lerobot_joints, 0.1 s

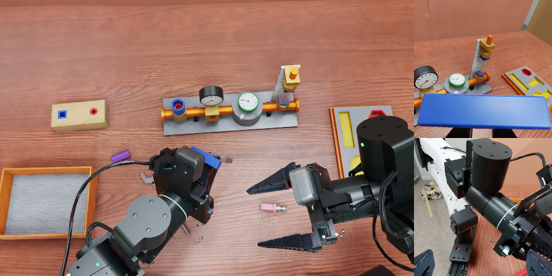R joints 24 54 60 -49 -70 -39, 121 -28 350, -13 96 -24, 99 12 -4, 70. L joints -47 42 29 -2 -9 -14, 229 43 258, 76 -59 -27, -56 -81 20, 14. Camera 37 41 896, 35 1 -94, -3 -100 -2
{"right_j1.pos": 24.0, "right_j2.pos": 54.0, "right_j3.pos": 59.7, "right_j4.pos": -49.2, "right_j5.pos": -69.6, "right_j6.pos": -39.1, "right_grip.pos": 69, "left_j1.pos": -47.1, "left_j2.pos": 42.4, "left_j3.pos": 28.6, "left_j4.pos": -2.2, "left_j5.pos": -9.0, "left_j6.pos": -14.0, "left_grip.pos": 14}

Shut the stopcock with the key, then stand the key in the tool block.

{"right_j1.pos": 24.0, "right_j2.pos": 54.0, "right_j3.pos": 59.7, "right_j4.pos": -49.2, "right_j5.pos": -69.6, "right_j6.pos": -39.1, "right_grip.pos": 69, "left_j1.pos": -47.6, "left_j2.pos": 49.8, "left_j3.pos": 33.9, "left_j4.pos": -4.3, "left_j5.pos": -22.6, "left_j6.pos": -21.2, "left_grip.pos": 0}
